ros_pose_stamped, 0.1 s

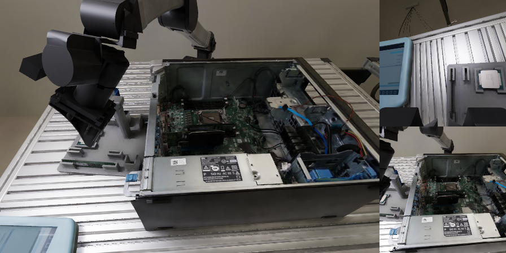R 580 -52 119, 41 -49 -77, -90 -35 -25, 16. Camera 747 245 451, -64 -26 -73, -39 92 2
pose: {position: {x: 0.5798, y: -0.0517, z: 0.1190}, orientation: {x: 0.753, y: -0.565, z: 0.328, w: 0.077}}
gripper: {position: 0.0160}

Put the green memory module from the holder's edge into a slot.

pose: {position: {x: 0.5839, y: -0.0622, z: 0.0808}, orientation: {x: 0.755, y: -0.566, z: 0.312, w: 0.106}}
gripper: {position: 0.0161}
